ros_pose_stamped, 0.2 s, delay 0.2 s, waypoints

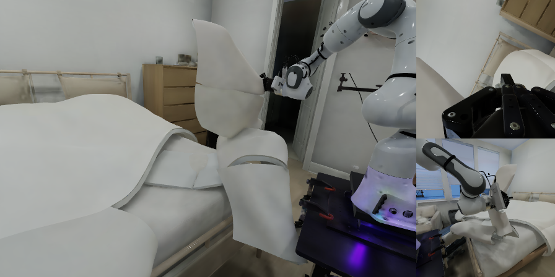R 647 -423 516, 97 -23 9, -1 -42 -91, 0. Camera 200 809 561, 49 -81 -32, -85 -53 6
pose: {position: {x: 0.6469, y: -0.4226, z: 0.5160}, orientation: {x: -0.519, y: 0.429, z: -0.662, w: 0.329}}
gripper: {position: 0.0004}

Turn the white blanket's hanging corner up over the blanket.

pose: {position: {x: 0.6474, y: -0.4153, z: 0.5143}, orientation: {x: -0.525, y: 0.423, z: -0.662, w: 0.327}}
gripper: {position: 0.0000}
